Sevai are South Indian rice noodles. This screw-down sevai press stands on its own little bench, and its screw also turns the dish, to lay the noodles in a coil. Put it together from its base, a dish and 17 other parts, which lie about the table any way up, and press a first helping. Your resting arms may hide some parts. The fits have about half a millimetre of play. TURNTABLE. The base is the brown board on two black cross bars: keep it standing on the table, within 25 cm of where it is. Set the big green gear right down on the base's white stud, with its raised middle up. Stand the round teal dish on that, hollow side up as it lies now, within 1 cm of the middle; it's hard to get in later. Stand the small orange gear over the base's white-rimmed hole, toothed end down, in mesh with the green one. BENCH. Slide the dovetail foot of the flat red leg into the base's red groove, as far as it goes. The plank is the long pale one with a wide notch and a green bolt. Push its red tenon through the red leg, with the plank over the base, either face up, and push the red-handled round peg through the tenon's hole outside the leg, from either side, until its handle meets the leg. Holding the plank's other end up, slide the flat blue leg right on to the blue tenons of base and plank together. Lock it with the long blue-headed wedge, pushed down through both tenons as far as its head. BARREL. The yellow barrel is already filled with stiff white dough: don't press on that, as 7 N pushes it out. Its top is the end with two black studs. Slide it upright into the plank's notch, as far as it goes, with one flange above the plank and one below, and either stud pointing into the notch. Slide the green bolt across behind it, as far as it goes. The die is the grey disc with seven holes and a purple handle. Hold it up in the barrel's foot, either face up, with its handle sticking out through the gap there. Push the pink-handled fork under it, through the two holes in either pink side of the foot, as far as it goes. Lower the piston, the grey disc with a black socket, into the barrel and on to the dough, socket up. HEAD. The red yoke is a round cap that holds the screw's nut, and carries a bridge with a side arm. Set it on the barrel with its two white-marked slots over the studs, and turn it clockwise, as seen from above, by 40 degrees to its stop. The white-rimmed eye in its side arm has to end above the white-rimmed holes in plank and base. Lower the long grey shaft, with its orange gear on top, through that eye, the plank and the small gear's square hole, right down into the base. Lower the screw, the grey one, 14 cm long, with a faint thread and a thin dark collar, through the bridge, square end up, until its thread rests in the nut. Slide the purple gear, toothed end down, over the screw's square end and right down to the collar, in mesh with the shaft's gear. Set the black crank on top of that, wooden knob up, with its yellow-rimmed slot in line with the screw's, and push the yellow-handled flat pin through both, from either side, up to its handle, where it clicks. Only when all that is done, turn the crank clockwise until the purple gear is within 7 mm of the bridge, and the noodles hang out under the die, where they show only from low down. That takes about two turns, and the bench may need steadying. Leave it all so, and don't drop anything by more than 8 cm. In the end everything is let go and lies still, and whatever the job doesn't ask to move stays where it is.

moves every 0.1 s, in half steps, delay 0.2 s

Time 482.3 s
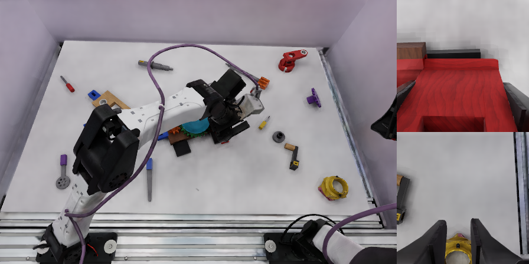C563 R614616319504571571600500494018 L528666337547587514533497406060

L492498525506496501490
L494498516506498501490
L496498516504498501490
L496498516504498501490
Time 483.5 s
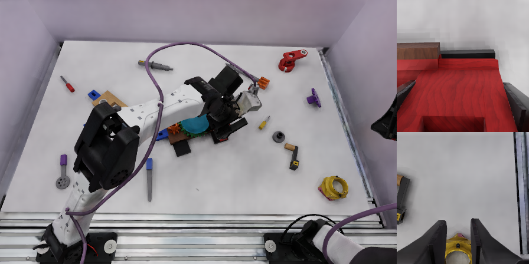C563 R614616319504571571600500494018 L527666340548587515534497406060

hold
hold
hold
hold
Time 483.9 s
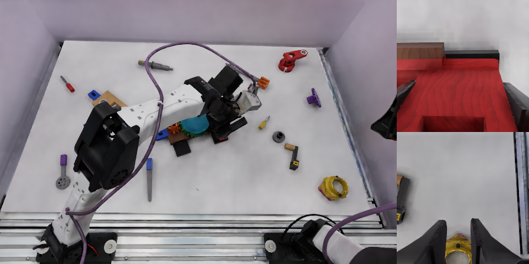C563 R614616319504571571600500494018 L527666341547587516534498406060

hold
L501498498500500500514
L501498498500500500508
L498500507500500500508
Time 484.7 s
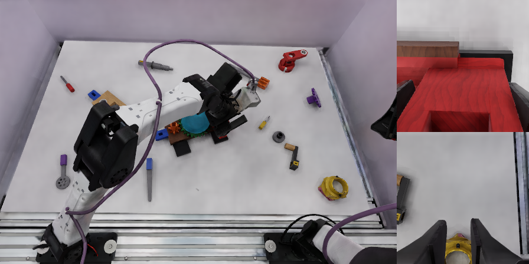C563 R614616319504571571600500494018 L526665343547587518536500407068

L484506537
L479506542
L476508545
L476508537
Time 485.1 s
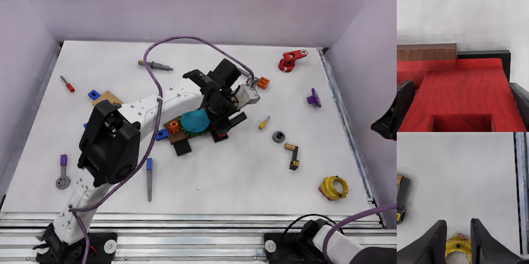C563 R614616319504571571600500494018 L527665345548587515535497406068

L476508535
L475510531501502506500
L474512529501504506500
L475512523501502506500
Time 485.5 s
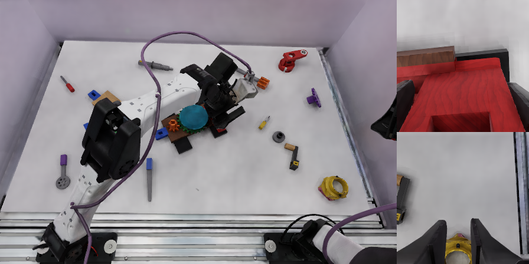C563 R614616319504571571600500494018 L526665350549586516535497406069

L473512525
L473514525501502506500
L472514530501502506500
L470514530501502506500
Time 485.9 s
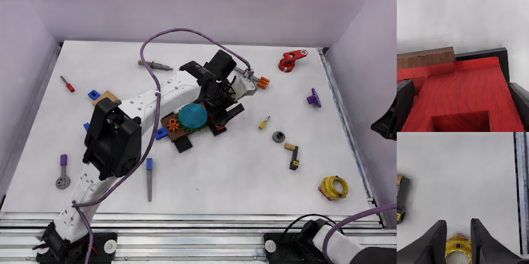C563 R614616319504571571600500494018 L525664352549586515535497406069

L471514526501502506500
L474516519501502506500
L475516514502502508500
L476518510502502508500
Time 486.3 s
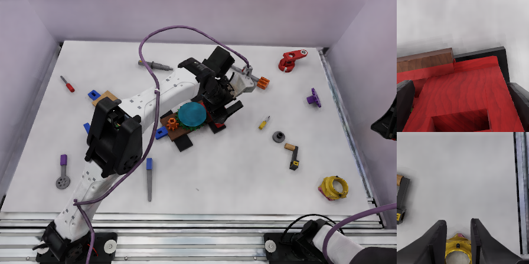C563 R614616319504571571600500494018 L525664354550585515535496406069

L476518510502502508500
L476518512502502508500
L476518510500500508500
L478518510500500508500
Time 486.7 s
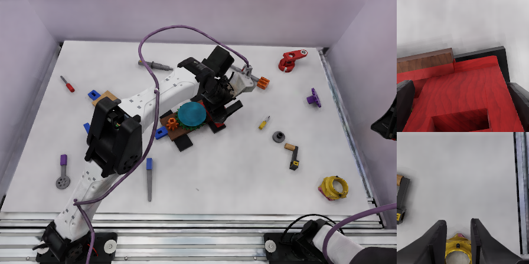C563 R614616319504571571600500494018 L525664354550585515534497406069

L480518509499498506500
L481518505499498506500
L486516501498498507500
L489516497498498507500
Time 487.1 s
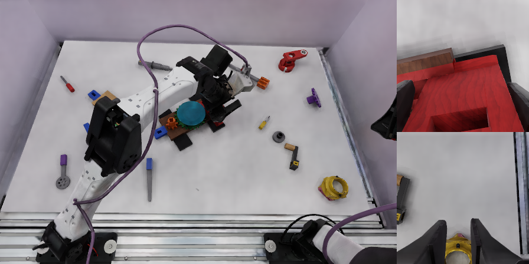C563 R614616319504571571600500494018 L524664356550585516533498406069

L494516493497498505500
L496512493
L496512493
L496512493
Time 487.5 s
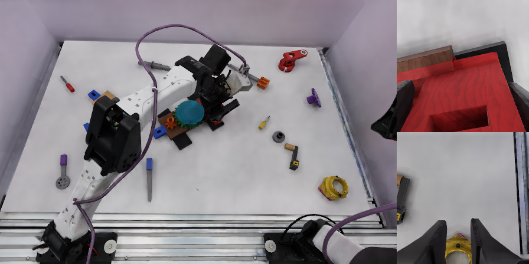C563 R614616319504571571600500494018 L522664357549586516533499406069

L497510495
L502506493
L507500494
L507498494
L507498494
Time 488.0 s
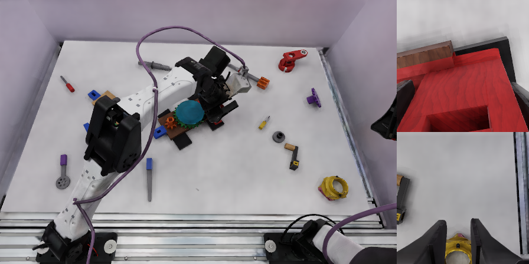C563 R614616319504571571600500494018 L521666356547587516534499406069

L507498496
L507498496
L505498497
L505498497
L505498497
L505498497
L498488492
L490478486500500500500
L484462483
L486434485
L483420480505502497500
L477412473505502497500
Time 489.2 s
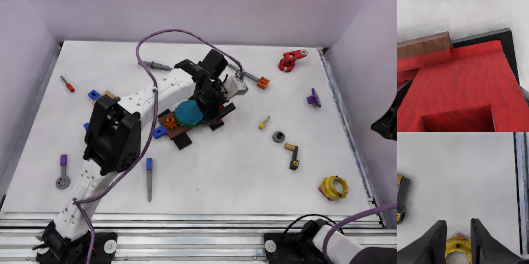C563 R614616319504571571600500494018 L519669355545588515536498407068

L476406463507502496500
L478404454509502494500
L475410440507500496500
L483412438511502493500
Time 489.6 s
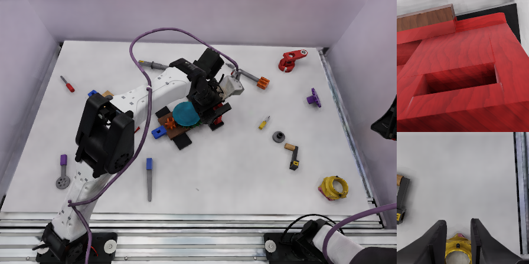C563 R614616319504571571600500494018 L513666353541590516538500407068

L491412440515502492460
L498412441517502492460
L500414442517500492460
L506418439517500492470
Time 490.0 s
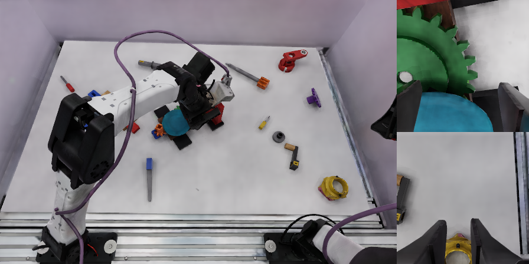C563 R614616319504571571600500494018 L503663346534592517540502408044

L508422434518498491475
L506426433519498493489
L504428433519496495500
L505428437521494495500
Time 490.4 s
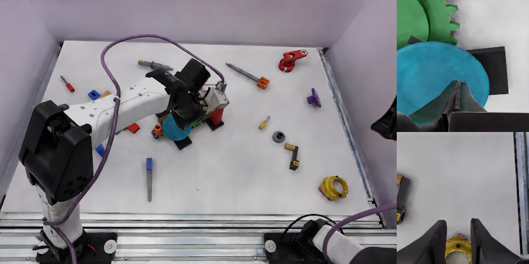C563 R614616319504571571600500494018 L497660338529593521542508410000

L506434441522492497500
L504440441524492496500
L510444450524490498500
L514450455524490498500
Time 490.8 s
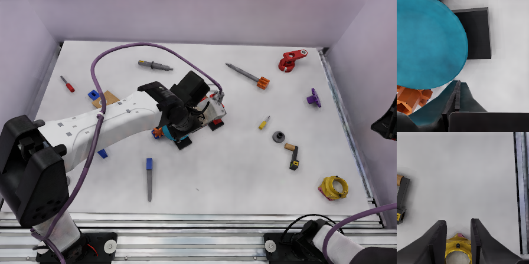C563 R614616319504571571600500494018 L493656329522593528545516412000

L523452470526488496500
L527460475526488496500
L535462483526488496500
L543464491528488495500
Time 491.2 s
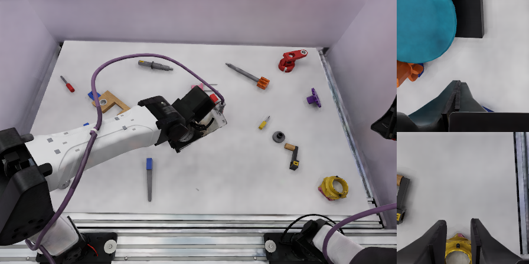C563 R614616319504571571600500494018 L491655324514592537547527416000

L554468501530490495500
L564476509528490495500
L575486519528490495500
L587486526527490493500
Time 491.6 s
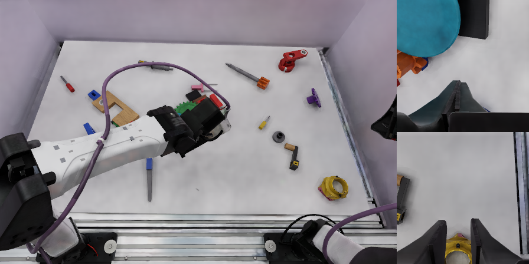C563 R614616319504571571600500494018 L493654323507588548550538422000

L592482531528490489500
L594478532526492487500
L594476530526492487500
L594478528524494488500
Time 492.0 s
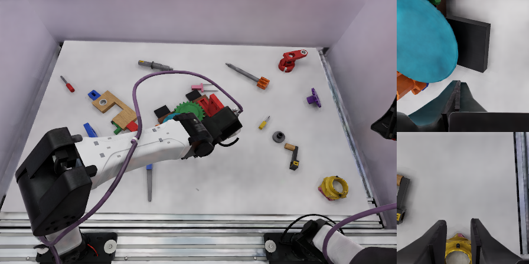C563 R614616319504571571600500494018 L500659327500583556551548429000

L593480526522496488500
L593482525520496489500
L590482523520498489500
L590480521518498489500
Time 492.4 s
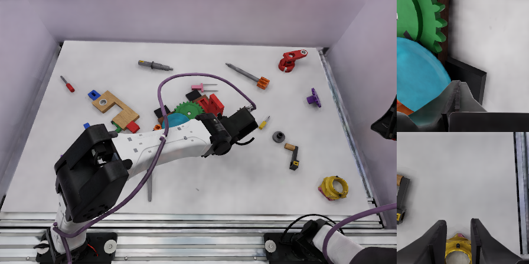C563 R614616319504571571600500494018 L509661334496578563553555435000

L585482518516498490500
L587482518514500490500
L565478505510500491500
L556482503508502492500
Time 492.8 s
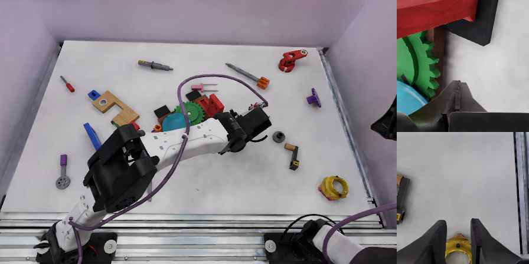C563 R614616319504571571600500494018 L518664341495573568555559441000

L548482501506502492500
L553482505508504490500
L545478499506504490500
L537480499504504493500
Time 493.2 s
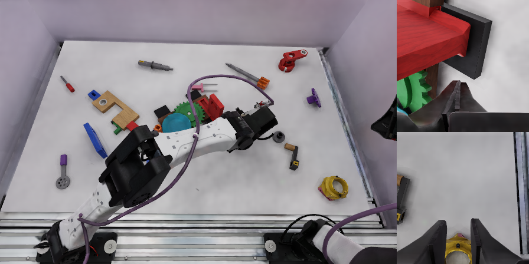C563 R614616319504571571600500494018 L523667344494571570556560443000

L533476502506504490500
L534474504506504490500
L532478503506506492500
L532478506506506490500
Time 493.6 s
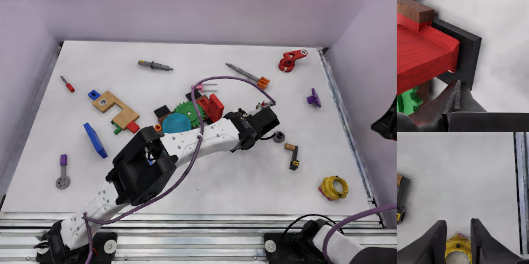C563 R614616319504571571600500494018 L525669345494571570556560443000

L533478510506506490500
L531474511506504490500
L534470506505506488500
L535468502505506488500
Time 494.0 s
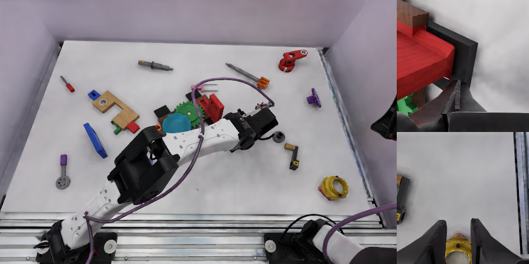C563 R614616319504571571600500494018 L524672346493571570556561443000

L533468498506506490500
L532470496504506491500
L533470494504506491500
L532470494504506491500
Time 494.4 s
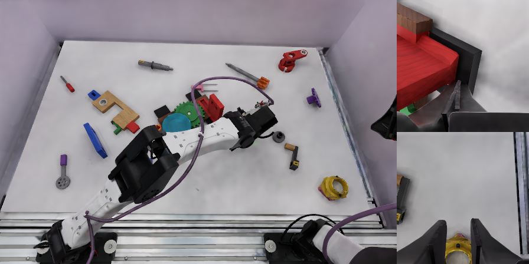C563 R614616319504571571600500494018 L525672348494571570556561444000

L523478494502504493500
L515486494501504496500
L513490493
L511492493
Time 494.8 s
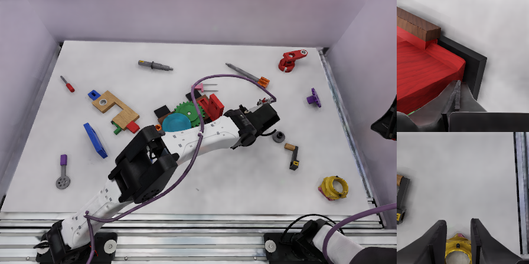C563 R614616319504571571600500494018 L526669349496570572557560445000

L509492494
L505492497
L502492500
L500492502
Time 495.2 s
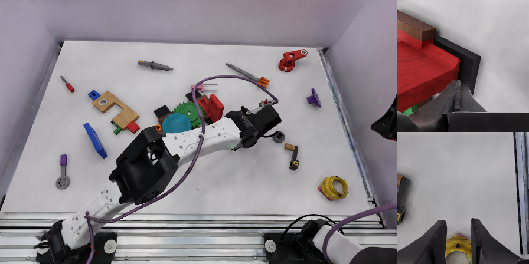C563 R614616319504571571600500494018 L528669348497570572557560444000

L500492502
L500492502
L500492502
L500492502
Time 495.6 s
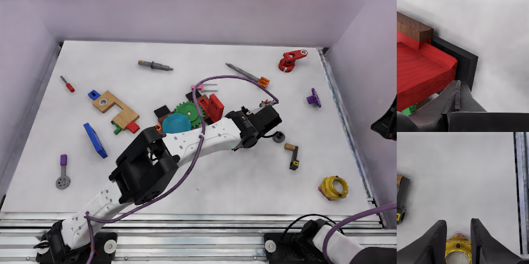C563 R614616319504571571600500494018 L528669348497570571557560443000

L499492502
L500492502
L500492502
L499492502
L498494500
L498496500
L498496500
L498496500
L498496500
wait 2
L498502500
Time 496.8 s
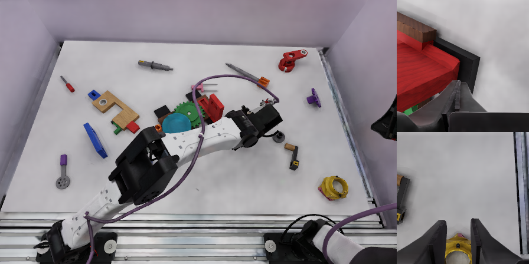C563 R614616319504571571600500494018 L528668348498570572557560444000

L498504499
L498504499
L492502508
L486502518502502501500
L481502523
L478504528
L476504535
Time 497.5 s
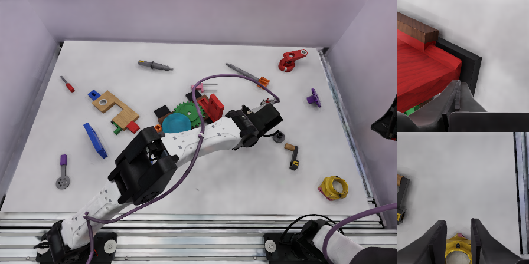C563 R614616319504571571600500494018 L528668348498569572557560444000

L476508535
L475510533
L473512533
L481512523
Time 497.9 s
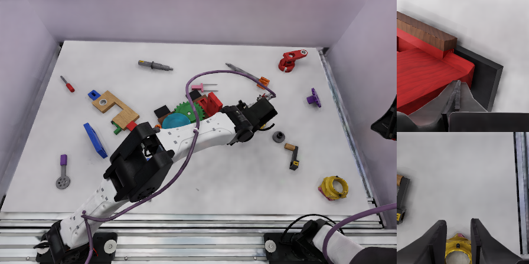C563 R614616319504571571600500494018 L526667352499569573557560444000

L482510521
L484510518
L484512518
L482510519
